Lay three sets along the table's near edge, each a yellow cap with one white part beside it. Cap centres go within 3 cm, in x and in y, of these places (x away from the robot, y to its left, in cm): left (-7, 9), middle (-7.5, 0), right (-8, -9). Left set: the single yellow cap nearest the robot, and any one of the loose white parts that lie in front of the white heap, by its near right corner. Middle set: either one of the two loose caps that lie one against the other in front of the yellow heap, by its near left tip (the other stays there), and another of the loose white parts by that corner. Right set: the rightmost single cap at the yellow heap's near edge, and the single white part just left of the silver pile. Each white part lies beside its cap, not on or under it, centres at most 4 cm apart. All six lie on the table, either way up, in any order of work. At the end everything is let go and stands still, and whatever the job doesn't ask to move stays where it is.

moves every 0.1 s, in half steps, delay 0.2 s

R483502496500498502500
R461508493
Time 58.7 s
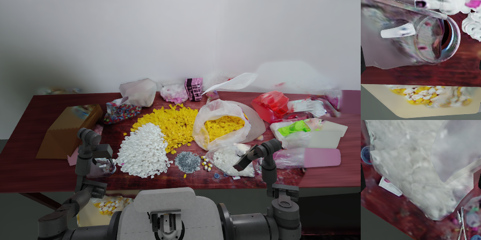C552 R595780385496595530574482565094e629769335 L380782383500600499600500507094e372760334

R425514488500490506489
R397516484500484510489e458514504
R382520480501480514486e456518498
R375520479502476516489
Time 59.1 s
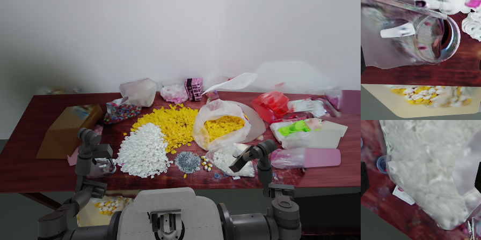C552 R585782383492595530571484568086e624770335 L380782383500600499600500507094e372760334

R371522477500476518486
R371522477500474518489
R372524476500474518486
R374524476500474518489
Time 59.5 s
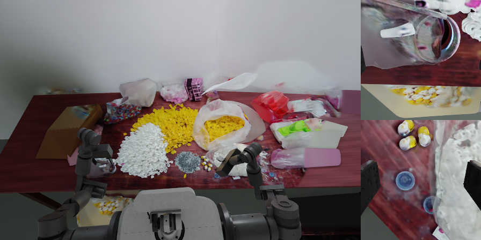C552 R560785380477593529560491579068e614775333 L380782383500600499600500507094e372760334

R374528476500474518493
R374530476502476516500
R385538477501480514500
R394544479499484513500
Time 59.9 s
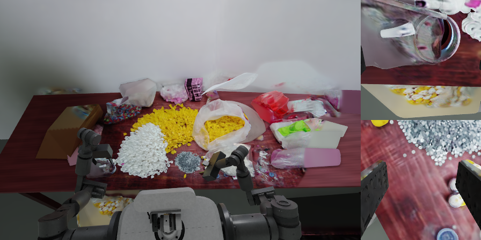C552 R534791375460588524545497589054e604780327 L380782383500600499600500507094e372760334

R435544485500490508500
R471542493501494504500
R491524496
R495508495
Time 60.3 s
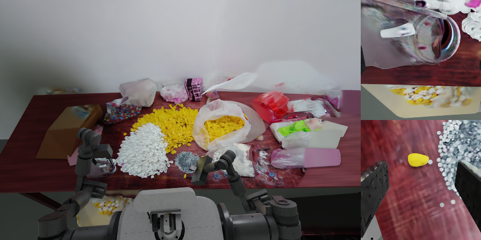C552 R516799372451585519535499594054e598784321 L380782383500600499600500507094e372760334

R498502499
R496500499
R496500499
R495500497
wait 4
R494506501498508500492
R488514501500516500492
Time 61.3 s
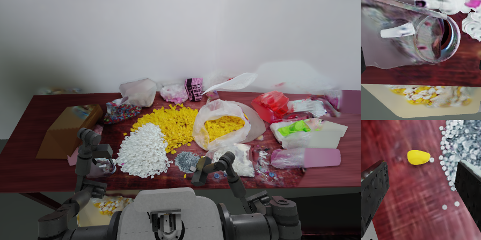C552 R516801372451585519535499594054e599785319 L380782383500600499600500507094e372760334

R484518500500522500493
R484518500500528500494
R484518502500528500500
R482520500500528502500
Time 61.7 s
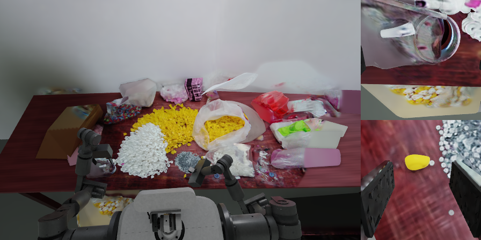C552 R513804372454585525547500588044e596786314 L380782383500600499600500507094e372760334

R482522502500518502500
R482524502
R487520505
R491516504
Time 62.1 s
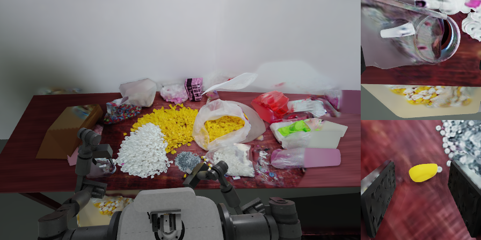C552 R510809373458585532560500580042e591789308 L380782383500600499600500507094e372760334

R495510503500500500477
R498504500500500500477
R500500500500500500492
hold
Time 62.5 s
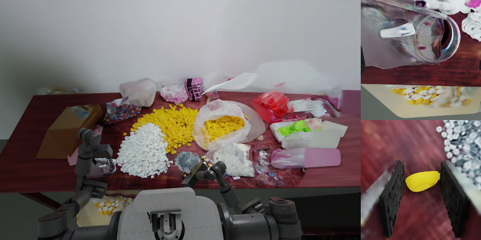C552 R508811374458585533561500579026e591789307 L380782383500600499600500507094e372760334

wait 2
R498484499500500500506
R493468498
R483464498
R476470496
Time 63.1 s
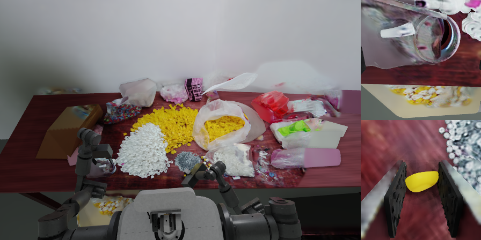C552 R508810373458585532560500580024e589788308 L380782383500600499600500507094e372760334

R485482498
R496494499
hold
hold
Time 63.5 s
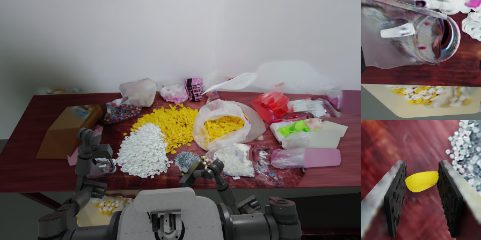C552 R504805373457584532560500580024e584787311 L380782383500600499600500507094e372760334

R484498496497500495500
R469496491491500490500
R432492482478500470500
R405492474466500455500
R390496472463498451500
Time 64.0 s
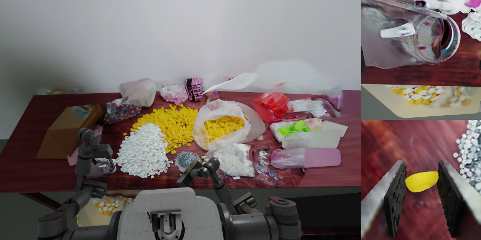C552 R500805371465590527561500579024e576783316 L380782383500600499600500507094e372760334

R391510469463498451500
R427522479478498470500e410412543
R463532491493498489500e478464528
R490532500
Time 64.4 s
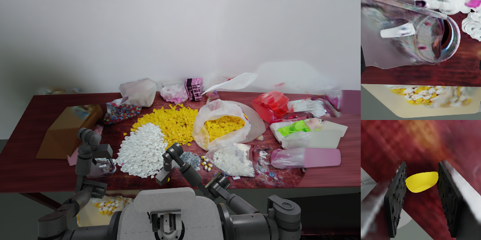C552 R479807366497600502561500579024e544763330 L380782383500600499600500507094e372760334

R496522499
R500512500500500500515
R500504500500500500515e510498514
R500500500500500500505e510496514
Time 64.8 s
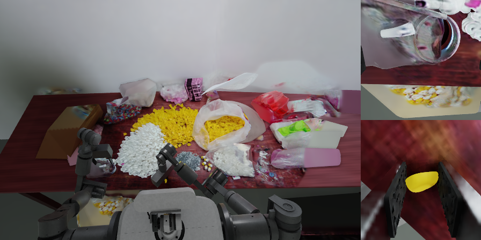C552 R477812365500600501561499579029e542759333 L380782383500600499600500507094e372760334

hold
hold
hold
R500486500
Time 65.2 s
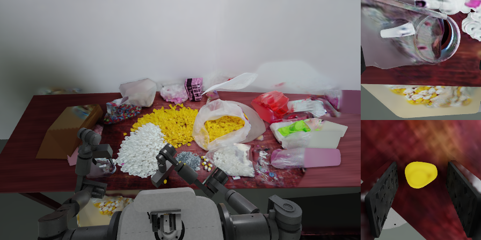C552 R477813365500600500561500579039e543759335 L380782383500600499600500507094e372760334

R500470502
R509452529
R517438553500498502500
R527452582503494503500
R533472601503492503500
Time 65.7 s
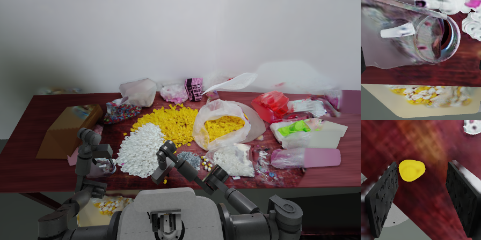C552 R478805369500600501561500580039e543756339 L380782383500600499600500507094e372760334

R536486611503492503507e538462563
R536494613503490505507
R538500612503490505506
R538504610503492503500
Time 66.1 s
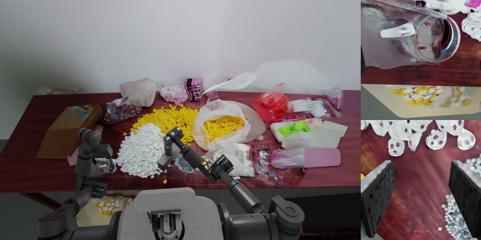C552 R485800389497600502555500584044e548748350 L380782383500600499600500507094e372760334

R533512601502494501500
R531516593502496501500
R519520559
R510524531
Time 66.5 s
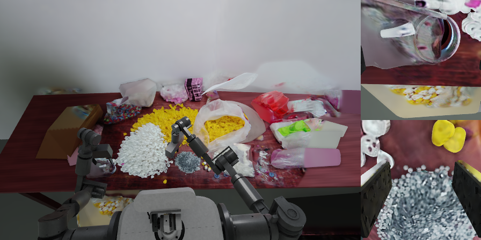C552 R492803412495600504549499587049e553740359 L380782383500600499600500507094e372760334

R502516510
Re494504493
hold
hold
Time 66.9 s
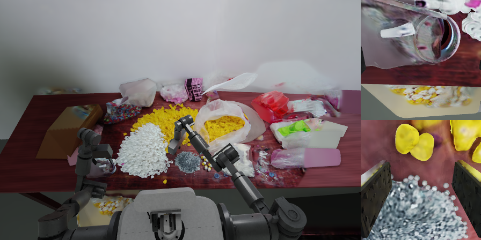C552 R495806418494600504549499587049e554737361 L380782383500600499600500507094e372760334

hold
hold
R500510502500494500487
R500520502500486500487
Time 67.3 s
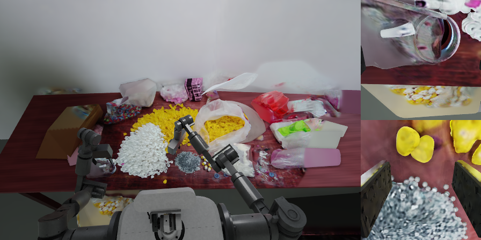C552 R494806418494600504549499587049e553737360 L380782383500600499600500507094e372760334

R500524502500486500495
R500526502500488500500
R500522502
R500518500
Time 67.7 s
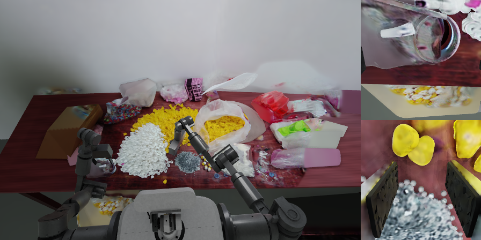C552 R495810419494600504542499591038e553738360 L380782383500600499600500507094e372760334

R496510501
R492506502
R490502502
R491500504
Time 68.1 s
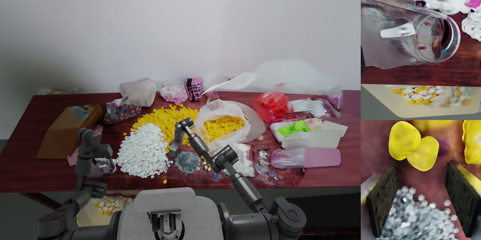C552 R494813419494600503540499592038e552738359 L380782383500600499600500507094e372760334

R496500501500502500480
R498500500500502500480
R500500500500500500492e492502492
Re492502492
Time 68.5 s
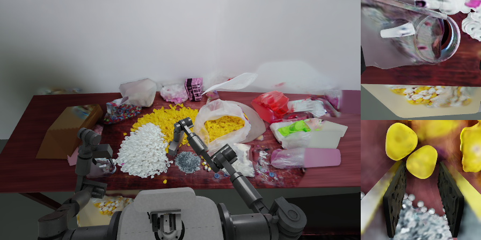C552 R493813419494600504540499591023e550736359 L380782383500600499600500507094e372760334

hold
hold
R500500500500500500506
hold
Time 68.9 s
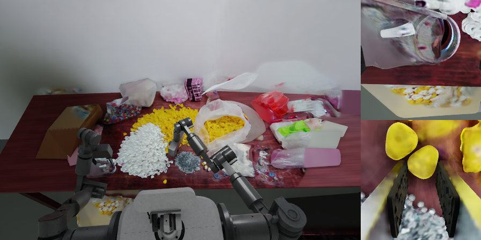C552 R493813419494600504540499592022e550737359 L380782383500600499600500507094e372760334

hold
R505498497
R513496495
R508482492
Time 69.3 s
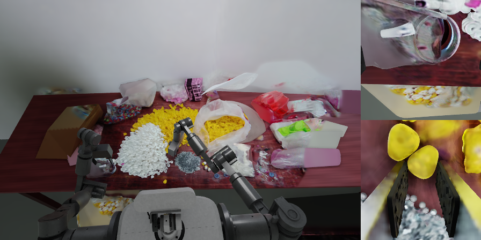C552 R492813419494600503540499592022e550737359 L380782383500600499600500507094e372760334

R504468493
R503468487
R505472478
R505486486
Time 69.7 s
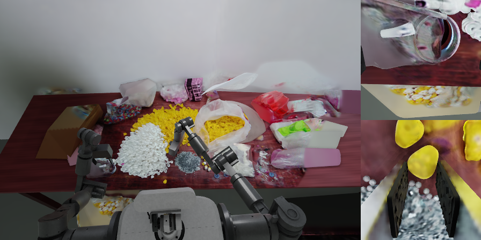C552 R494809417494600503540499592022e552739358 L380782383500600499600500507094e372760334

R501496498
hold
hold
R502498485
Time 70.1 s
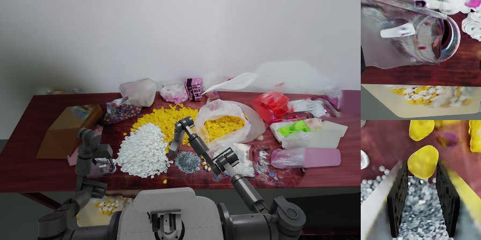C552 R494806414494600503540500592022e553742358 L380782383500600499600500507094e372760334

R505494470
R511494437
R515492412
R517498393
R517500387
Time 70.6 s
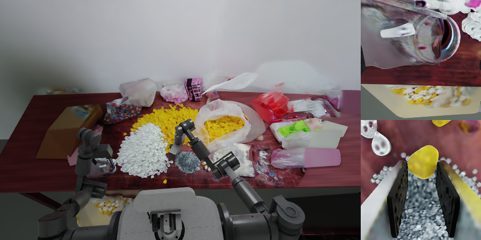C552 R495804405493600504540499592022e556749354 L380782383500600499600500507094e372760334

R519504384
R519506384
R516518391
R514528400
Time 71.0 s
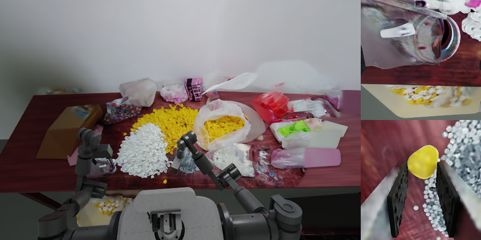C552 R499804381493600504540499592022e560763342 L380782383500600499600500507094e372760334

R511534435
R506538468e527522483
R503530489e525510500
R501520498
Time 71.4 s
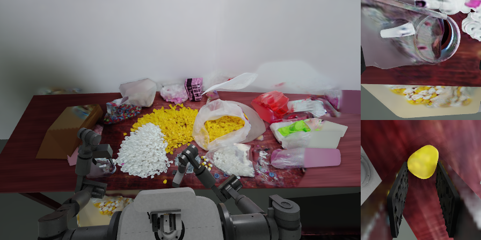C552 R502810364494600503540500592022e562772332 L380782383500600499600500507094e372760334

R500510502500500500515
R500504502500500500515
R502500501500500500505
R500500500
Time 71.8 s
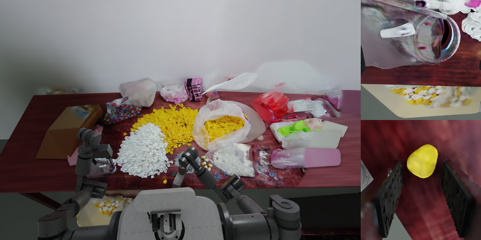C552 R502813364494600504540499592034e565774332 L380782383500600499600500507094e372760334

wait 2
R502484501
R500468502
R507452535500504500500
R512442565500508500500
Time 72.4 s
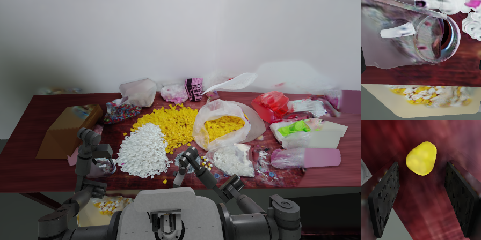C552 R502812364494600503540499592036e565773333 L380782383500600499600500507094e372760334

R517454595500520502500
R522472612500530502500e513454563
R525484617500538500507e513454559
R525490617502542500507
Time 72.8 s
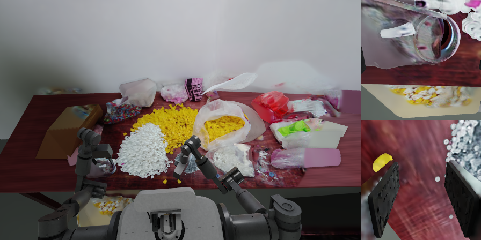C552 R505802378494600503549500587036e564765342 L380782383500600499600500507094e372760334

R525496617502542500506
R525498617500542500500
R523502618500540500505
R523504618500536500500
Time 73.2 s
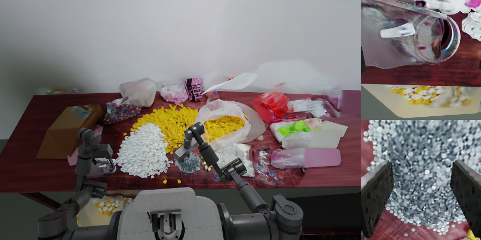C552 R510801403495600505573500568046e565755353 L380782383500600499600500507094e372760334

R523510608500524500500
R521514600502516500500
R513518567502508500500
R505520536
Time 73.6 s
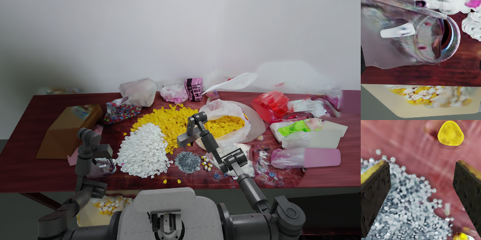C552 R516803427497600506587500549051e564743362 L380782383500600499600500507094e372760334

R501512514
R501502504
hold
hold
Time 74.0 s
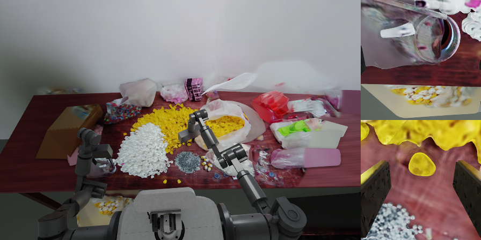C552 R518806434498600506588499547051e562736365 L380782383500600499600500507094e372760334

hold
R500512500500506500488
R498524500500514500488
R498528500500514500495
R500528500500512500500
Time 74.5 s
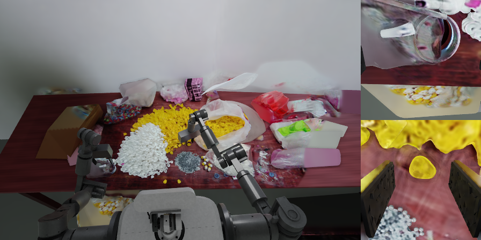C552 R517807435497600507590499544042e562736365 L380782383500600499600500507094e372760334

R500524500500506500500
R500518500
R500510500500500500480
R500504500500502500480
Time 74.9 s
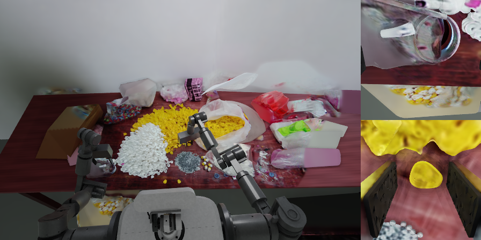C552 R517812435497600507592500538040e561737364 L380782383500600499600500507094e372760334

R500500500500500500493
R500500500500500500495
R500502500500500500495
R500500500500500500495
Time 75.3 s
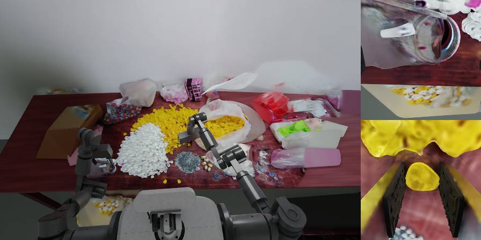C552 R517813435497600507592500538025e561737364 L380782383500600499600500507094e372760334

R499484496500500500506
R500468494
R502466485
R502472477
R502488485
R501498496
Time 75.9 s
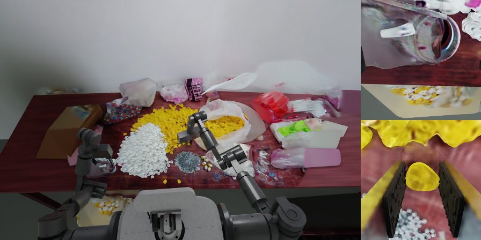C552 R516807432497600507592500539025e562739363 L380782383500600499600500507094e372760334

hold
hold
hold
hold
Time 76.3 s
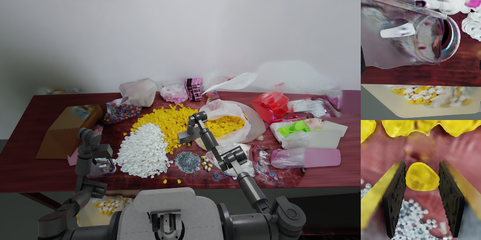C552 R517807431497600507592500539025e563741362 L380782383500600499600500507094e372760334

R500496484
R501494469
R504494433
R507492405
R509498387
R507498381
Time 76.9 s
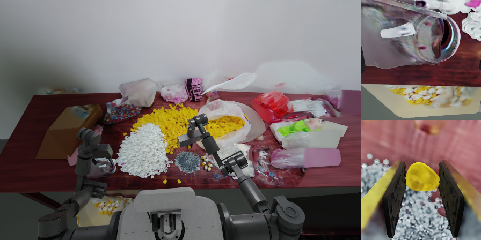C552 R517804421497600508592500538025e565749358 L380782383500600499600500507094e372760334

R507502379
R507504379
R507506379
R507508379
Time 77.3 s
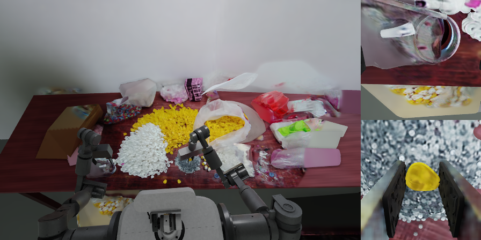C552 R518804396497600507592500538025e569764346 L380782383500600499600500507094e372760334

R507518387
R506526393
R505532429
R502538460
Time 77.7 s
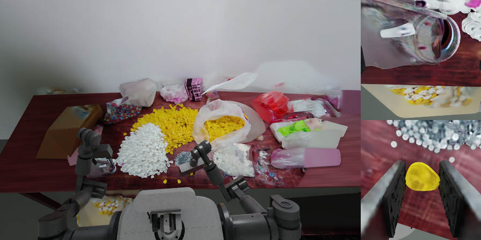C552 R520806372497600507592500539025e570775332 L380782383500600499600500507094e372760334

R501530485
R500522494
R500510500500500500515
R500504500500500500515
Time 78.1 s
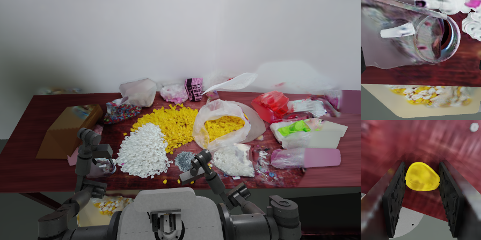C552 R520812363498600507592500539025e572780324 L380782383500600499600500507094e372760334

R500502500500500500505
Re506498507
Re506498509
hold
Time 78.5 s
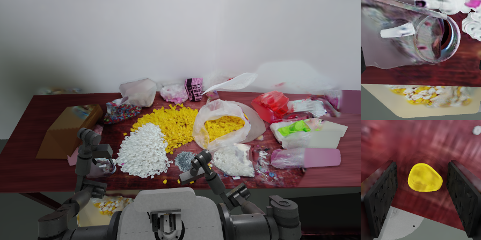C552 R520813364497600507592500539039e573780324 L380782383500600499600500507094e372760334

hold
hold
R500484500
R500468502
R481452521500482498500
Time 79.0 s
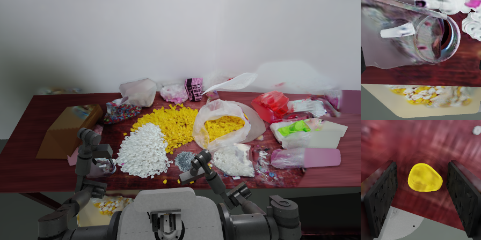C552 R520813364497600507592500539039e573779326 L380782383500600499600500507094e372760334

R461440541500464498500
R449454554500446498500
R446474557498432499500
R449486554500430498500
